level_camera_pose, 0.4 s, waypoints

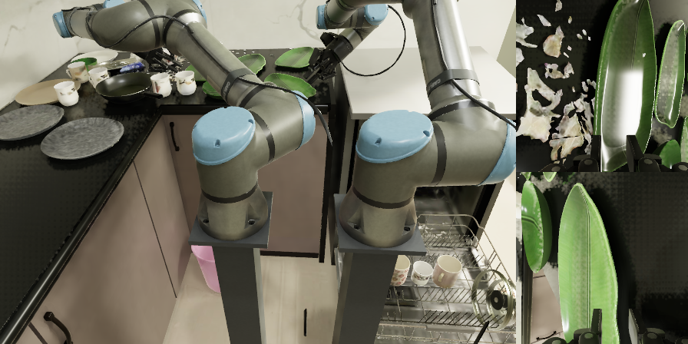R 158 523 1247, -75 59 -31, 54 81 22, 26. L -339 500 1359, 76 64 15, 64 -77 5, 24. Camera 1393, -3 60 80, 100 5 0
R539631562425559469554581522026 L415625590576564515564423505024

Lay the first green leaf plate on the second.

R535631560425559470554581522026 L415625590576564514564423505024
